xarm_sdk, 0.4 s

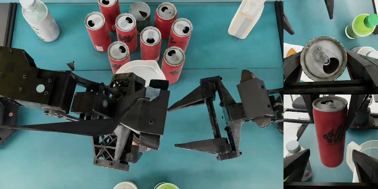R -73 -56 276, -16 96 -21, 99 17 0, 64. L -86 2 298, -11 -54 -83, -98 18 1, 55. Camera -165 6 807, 28 1 -96, 0 -100 -1
right.set_servo_cartesian([-72.8, -56.0, 276.2, 180.0, -77.9, 99.6])
right.set_gripper_position(840)
left.set_servo_cartesian([-85.6, 2.1, 298.4, 179.4, -33.4, -100.1])
left.set_gripper_position(721)

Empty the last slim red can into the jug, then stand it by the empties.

right.set_servo_cartesian([-72.9, -56.0, 276.4, 179.5, -77.9, 100.1])
right.set_gripper_position(850)
left.set_servo_cartesian([-85.8, 0.9, 310.2, 179.1, -35.1, -99.9])
left.set_gripper_position(564)
